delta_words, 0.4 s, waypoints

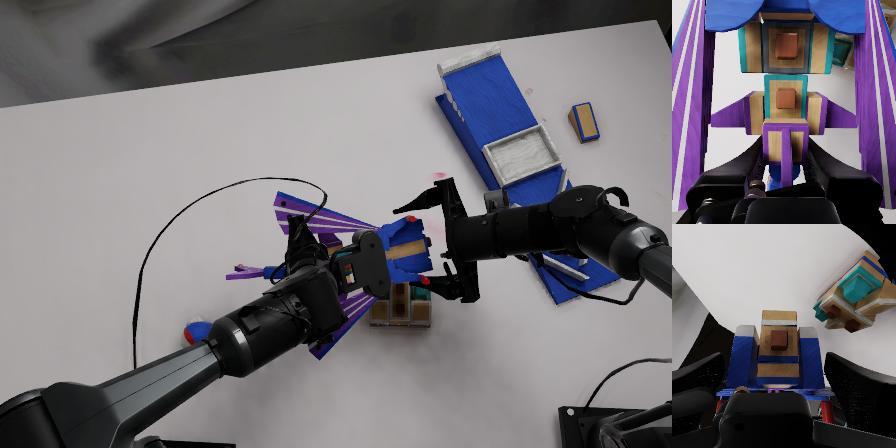R 37 692 279, -81 57 16, 19 50 -85, 96. L -101 691 247, -9 88 47, 18 48 -86, 31. Camera 843, -9 91 41, 99 10 0

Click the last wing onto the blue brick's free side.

R left 12 down 14 away 5 tipaway 0 open 1 L right 2 down 5 away 6 tipaway 2 ccw 2 tipright 2 close 31
